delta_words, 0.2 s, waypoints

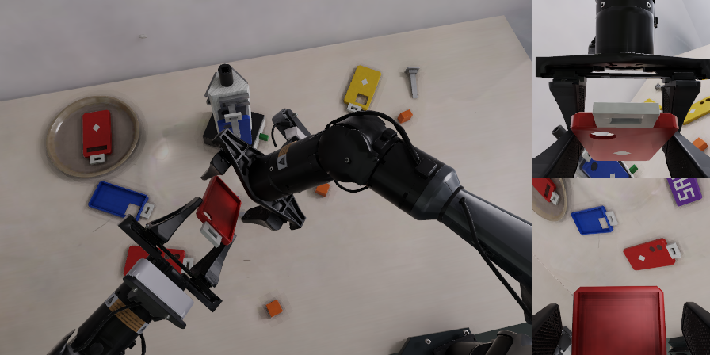R -52 524 191, -64 77 4, 63 55 -55, 80. L -76 493 137, 63 5 77, 62 56 -55, 59. Camera 764, 0 92 38, 100 0 0

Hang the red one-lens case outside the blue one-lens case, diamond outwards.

R right 20 up 30 tipaway 0 open 1 L right 0 close 41
